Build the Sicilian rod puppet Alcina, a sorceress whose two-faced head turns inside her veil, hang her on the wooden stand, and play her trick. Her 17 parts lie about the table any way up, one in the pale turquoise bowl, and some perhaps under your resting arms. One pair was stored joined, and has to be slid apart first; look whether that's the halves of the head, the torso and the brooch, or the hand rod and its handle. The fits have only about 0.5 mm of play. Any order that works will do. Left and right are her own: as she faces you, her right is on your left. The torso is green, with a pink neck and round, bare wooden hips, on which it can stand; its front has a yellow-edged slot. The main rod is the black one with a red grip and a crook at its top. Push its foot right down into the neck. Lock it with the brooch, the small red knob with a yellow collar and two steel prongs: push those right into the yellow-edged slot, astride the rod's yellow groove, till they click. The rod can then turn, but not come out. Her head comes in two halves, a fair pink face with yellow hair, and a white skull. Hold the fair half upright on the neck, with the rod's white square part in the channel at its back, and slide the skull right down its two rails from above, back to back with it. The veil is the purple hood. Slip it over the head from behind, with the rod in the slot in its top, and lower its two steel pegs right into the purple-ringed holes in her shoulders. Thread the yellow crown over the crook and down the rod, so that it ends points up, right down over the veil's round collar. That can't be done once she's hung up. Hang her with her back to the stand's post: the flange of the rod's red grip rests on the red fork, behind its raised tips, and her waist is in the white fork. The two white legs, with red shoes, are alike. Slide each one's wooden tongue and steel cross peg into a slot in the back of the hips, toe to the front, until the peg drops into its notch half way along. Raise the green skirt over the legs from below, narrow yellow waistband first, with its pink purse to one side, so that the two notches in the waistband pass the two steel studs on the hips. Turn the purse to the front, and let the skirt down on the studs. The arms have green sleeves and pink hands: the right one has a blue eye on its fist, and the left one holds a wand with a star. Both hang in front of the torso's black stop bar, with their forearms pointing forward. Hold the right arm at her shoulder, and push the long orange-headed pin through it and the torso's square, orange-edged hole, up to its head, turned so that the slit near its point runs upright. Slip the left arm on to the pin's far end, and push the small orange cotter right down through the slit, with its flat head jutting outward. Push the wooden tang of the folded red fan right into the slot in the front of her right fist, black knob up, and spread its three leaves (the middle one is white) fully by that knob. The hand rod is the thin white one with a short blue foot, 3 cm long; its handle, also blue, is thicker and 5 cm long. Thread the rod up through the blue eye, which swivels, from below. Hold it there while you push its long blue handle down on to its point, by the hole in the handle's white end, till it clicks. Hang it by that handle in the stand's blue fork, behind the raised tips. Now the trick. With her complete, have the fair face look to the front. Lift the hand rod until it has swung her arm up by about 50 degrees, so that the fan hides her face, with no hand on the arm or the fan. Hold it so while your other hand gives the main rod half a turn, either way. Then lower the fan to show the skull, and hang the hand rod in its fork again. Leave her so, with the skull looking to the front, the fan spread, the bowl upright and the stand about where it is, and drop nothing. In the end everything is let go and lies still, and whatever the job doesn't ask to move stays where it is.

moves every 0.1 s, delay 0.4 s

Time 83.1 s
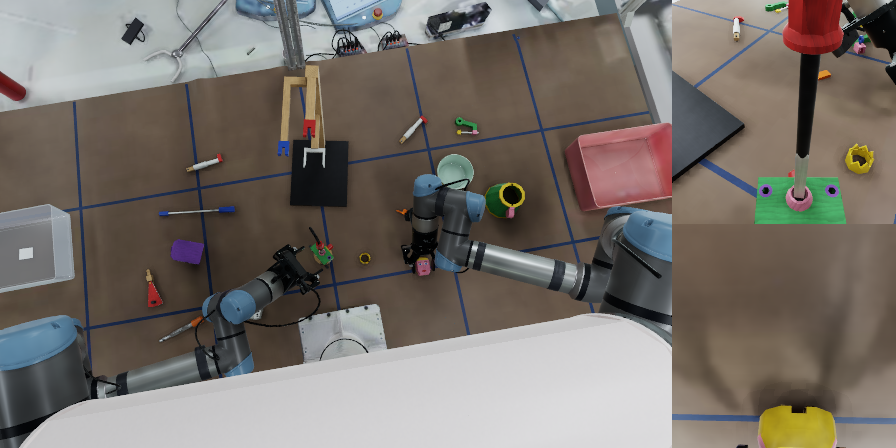C579 R564829272508571430599500512060 L477804280556570545563500422082

R501503497
R501502498
R501502499
hold
hold
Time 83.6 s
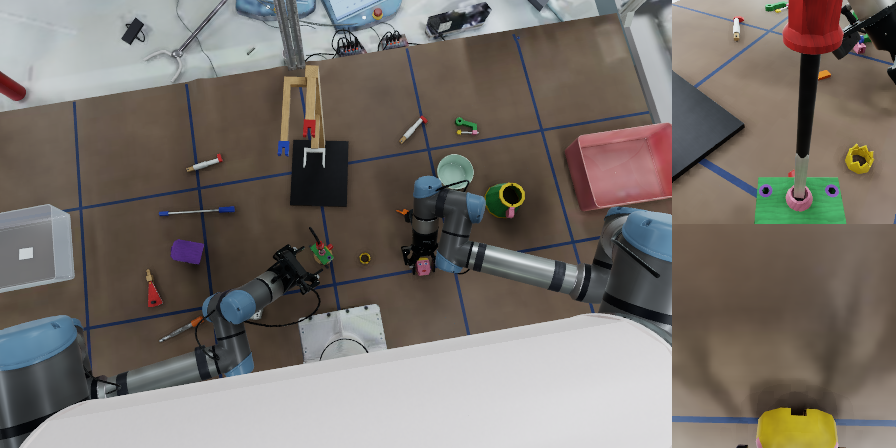C579 R564830271508571430599500512060 L477804280556570545563500422082

R501501500500501500460
R501500500500501500460
R501500500500501500460
hold
R500499500500500500460
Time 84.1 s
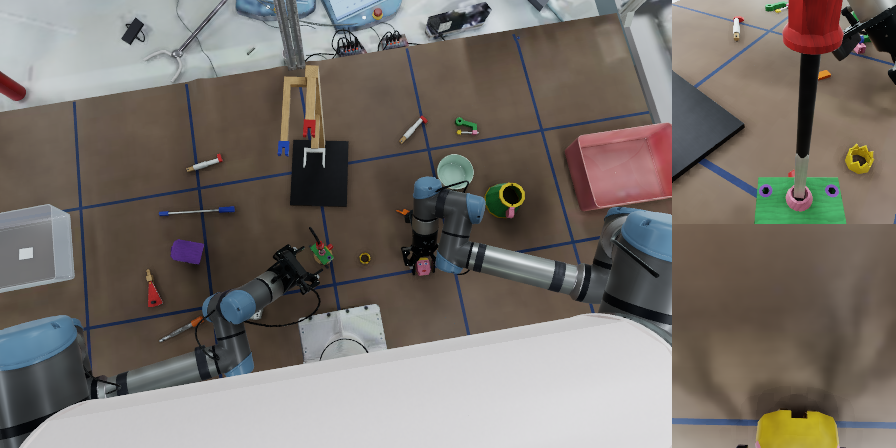C579 R565830270508571430599500512060 L477804280556570545563500422082

R500500500500500500460
R500500500500500500460
R500500500500500500460
hold
hold
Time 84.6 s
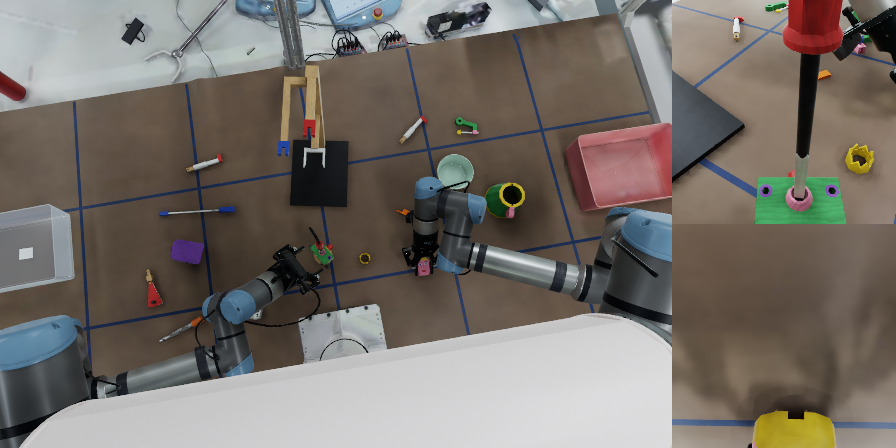C579 R565830270508571430599500511046 L477804280556570545563500422082

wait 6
R500486500
R501473500
R518460497509501497490
R534451493517502494490
R542459493525511488490
R543469493529519483490
R533480496530529480490
R523488499530538478490
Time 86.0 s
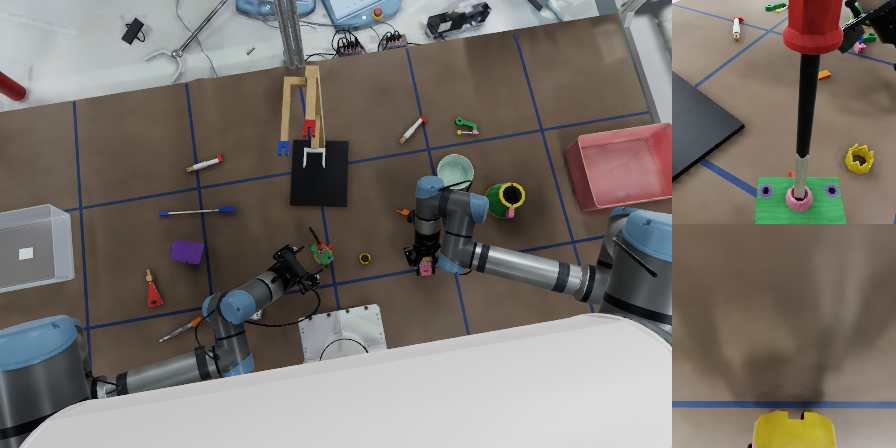C579 R566827270508571430599500511046 L477804280556570545563500422082

R512492502529545479490
R505494504528550480490
R497494506526553482490
R491493507525556484490
R485492509523557487490
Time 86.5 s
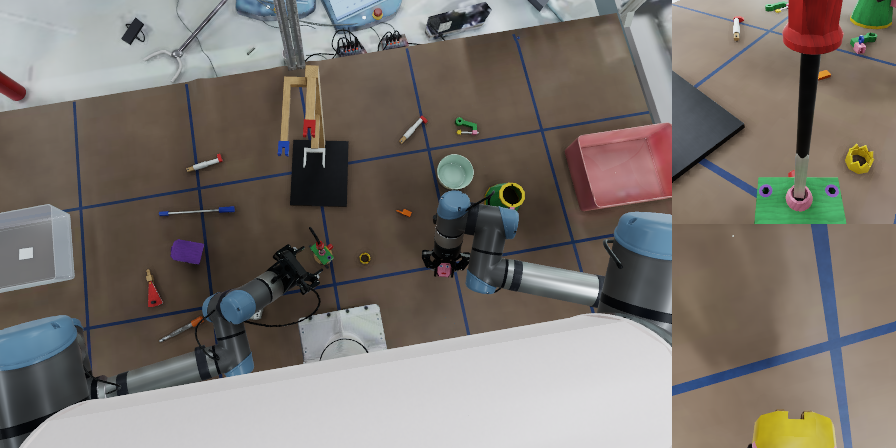C579 R578818269511586450598482491046 L477804280556570545563500422082

R481491511522559489490
R476489512520560492490
R472488514518561495490
R467486515516562497490
R464485516514562499490
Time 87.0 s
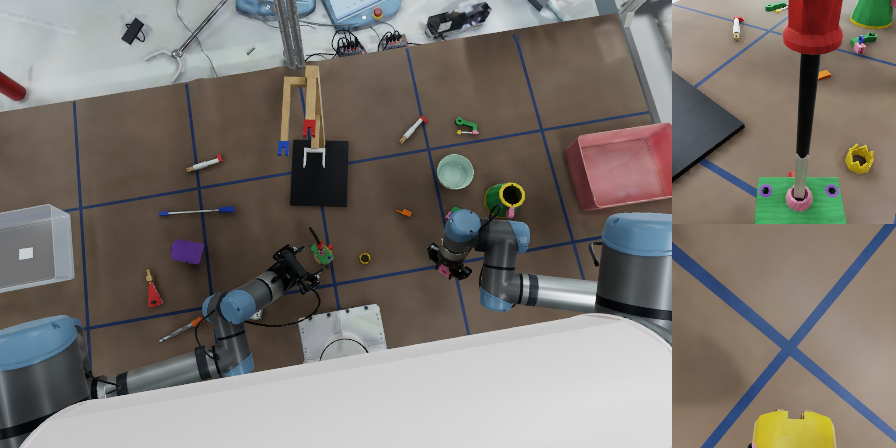C579 R578816271509596472569474432046 L477804280556570545563500422082

R459483517511562501490
R456481518509563503490
R453480519506563505490
R451478520503563507490
R449477522500563508490
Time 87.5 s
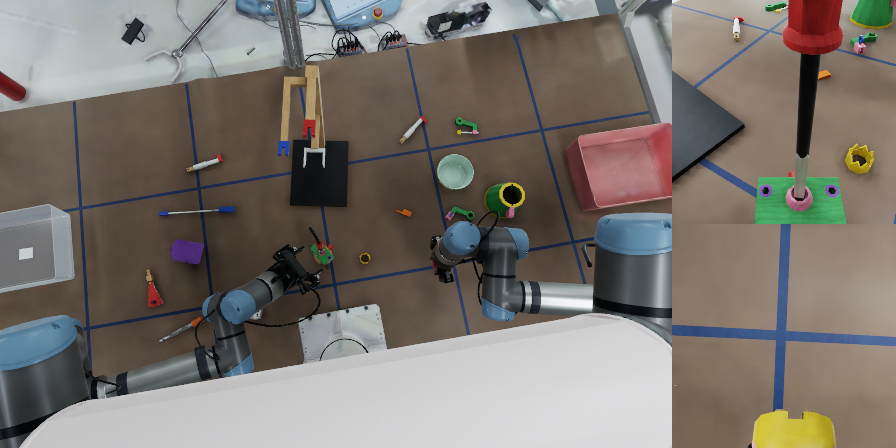C579 R570813275503599488512487402046 L477804280556570545563500422082

R448476523498563509490
R448476524494563510490
R449477524491563510490
R449477524488562510490
R449477524485561510490
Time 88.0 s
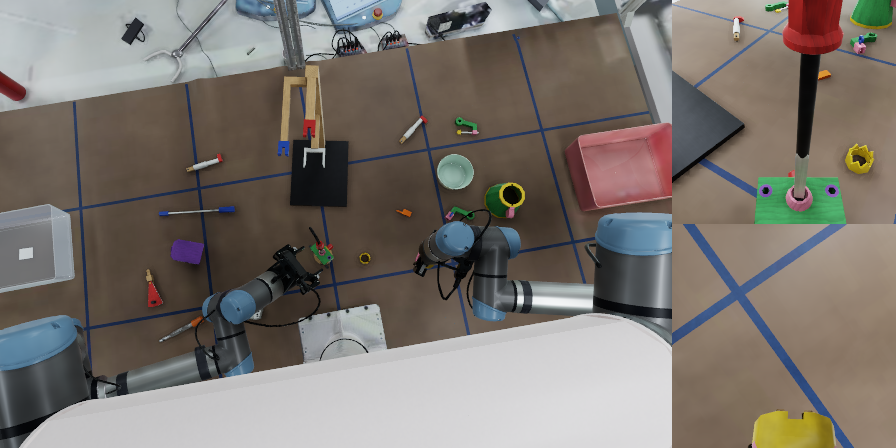C579 R556808281492600495449492414046 L477804280556570545563500422082

R450477523481560510490
R450476523478559510490
R452477522475558509490
R453477522472556509490
R455478521469554508490
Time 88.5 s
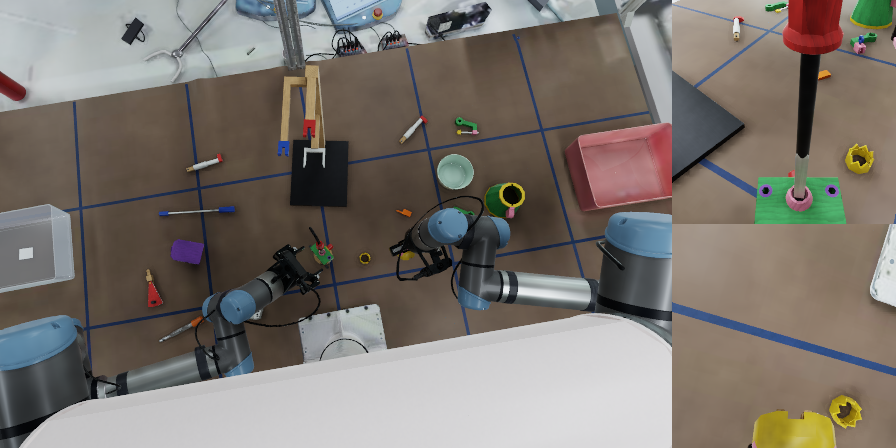C579 R541801288479598495409479464046 L477804280556570545563500422082

R456479521466553507490
R457480519462550506490
R458481518459548505490
R447486514457536505490
R436491510456525506490
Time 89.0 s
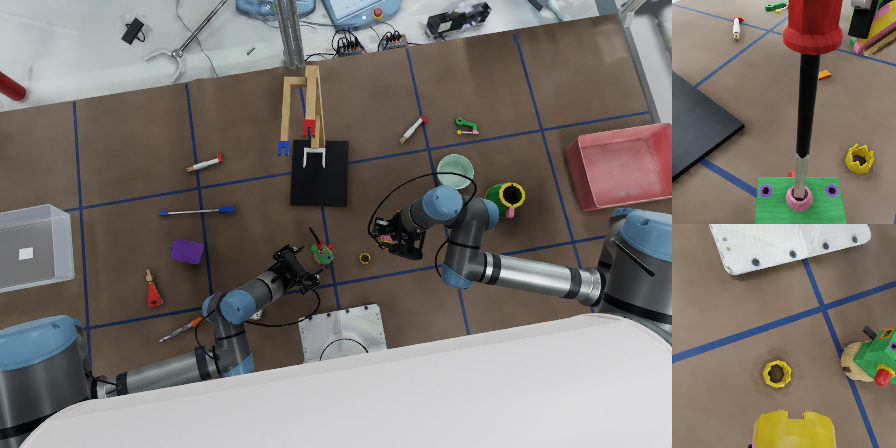C579 R527794295464593487409469529046 L477804280556570545563500422082

R430495496464514506490
R427498484472507506490
R435499475482502504490
R443499471489501502490
R455500471494500501490
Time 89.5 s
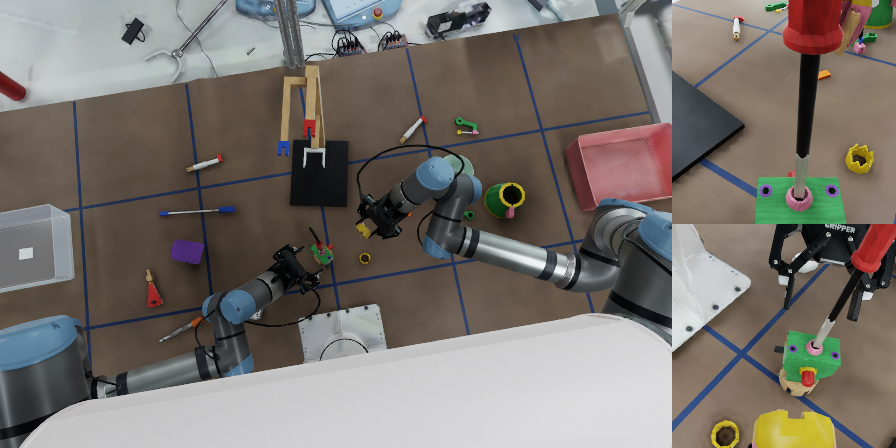C579 R514790299450582471433485573046 L477804280556570545563500422082

R464500474497500501490
R476500482
R484500488
R491500493
R495500496
